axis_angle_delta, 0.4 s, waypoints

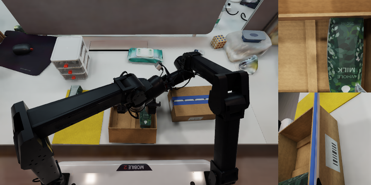R 366 -68 102, -27 90 -35, 76 -2 -65, 4. L 260 -1 129, 28 -1 -96, -3 -100 0, 67. Camera 0 -4 704, 50 -1 -86, -1 -100 1

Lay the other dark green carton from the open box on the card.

right position: 0.0 0.0 0.0; gripper: 0.0
left position: -0.3 -3.0 -0.2; rotation: 0.60 -0.51 0.62 0.8; gripper: 6.8
